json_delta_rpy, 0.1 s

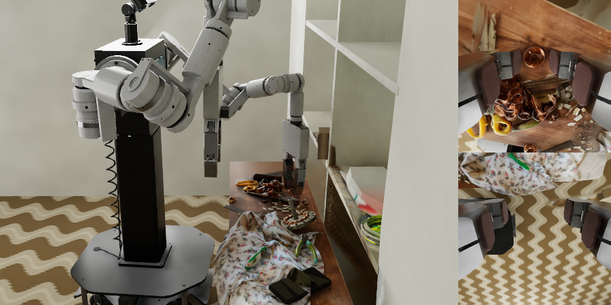R 331 -428 355, -2 -1 -100, 1 -100 1, 101. L 575 189 16, 0 -1 -100, 41 -91 1, 56. Camera 514 -1776 889, -10 93 -34, 99 10 0

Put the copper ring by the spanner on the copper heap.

{"left": {"position": {"x": 0.3, "y": 1.0, "z": -0.4}, "rotation": {"roll": 0.3, "pitch": 0.0, "yaw": -0.1}, "grip": 0.46}}
